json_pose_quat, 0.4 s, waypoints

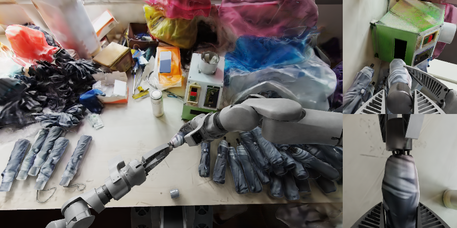R 484 -55 163, 18 38 -91, 78 51 36, 45. L 415 32 181, 61 -76 -21, 33 0 95, 38. Camera 242 16 798, 48 -2 -88, -2 -100 1
{"right": {"position": [0.484, -0.055, 0.163], "rotation": [0.007, -0.445, -0.870, -0.213], "gripper": 0.045}, "left": {"position": [0.415, 0.032, 0.181], "rotation": [0.615, 0.696, 0.348, 0.130], "gripper": 0.038}}

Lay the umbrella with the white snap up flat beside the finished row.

{"right": {"position": [0.481, -0.052, 0.163], "rotation": [0.011, -0.442, -0.871, -0.215], "gripper": 0.000}, "left": {"position": [0.415, 0.029, 0.182], "rotation": [0.599, 0.726, 0.281, 0.189], "gripper": 0.000}}
